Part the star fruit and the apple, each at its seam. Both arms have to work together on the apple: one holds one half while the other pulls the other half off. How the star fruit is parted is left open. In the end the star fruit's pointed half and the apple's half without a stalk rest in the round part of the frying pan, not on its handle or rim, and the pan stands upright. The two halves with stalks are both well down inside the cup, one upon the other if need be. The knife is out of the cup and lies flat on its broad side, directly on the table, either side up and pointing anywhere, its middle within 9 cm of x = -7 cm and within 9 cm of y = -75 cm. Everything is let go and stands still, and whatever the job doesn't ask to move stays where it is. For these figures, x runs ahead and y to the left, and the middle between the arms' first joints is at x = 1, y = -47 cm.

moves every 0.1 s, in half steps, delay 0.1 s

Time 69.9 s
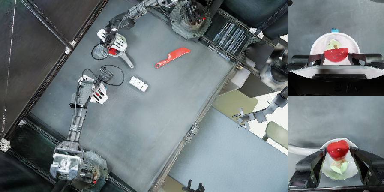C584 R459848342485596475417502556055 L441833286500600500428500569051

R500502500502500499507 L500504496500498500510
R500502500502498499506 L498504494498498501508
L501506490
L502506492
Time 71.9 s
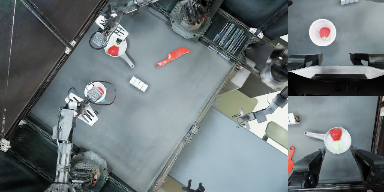C584 R463820347487596476417503556060 L440802266515598516427499569059

R497494499 L501492483504498495500
R500496500 L500496486
L502500492
L501502494
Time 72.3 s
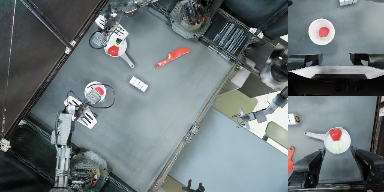C584 R462819347486596476417502556060 L440801264516597518427499569059

L502502496
L502502496
L502502496
L502504496
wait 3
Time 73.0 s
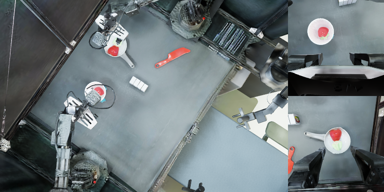C584 R462819347486596476417502556060 L440801264517597518427500568059

hold
hold
hold
hold
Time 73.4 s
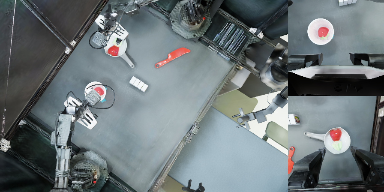C584 R462819347486596476417502556060 L440801264517597518427500568059

hold
hold
hold
hold
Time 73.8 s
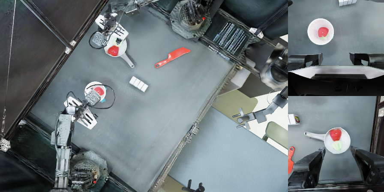C584 R462819347486596476417502556060 L440801264517597518427500568059

hold
hold
hold
hold
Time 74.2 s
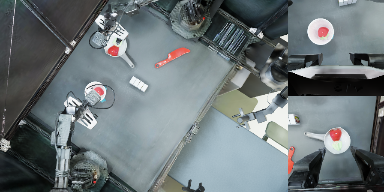C584 R462819347486596476417502556060 L440801264517597518427500568059

done
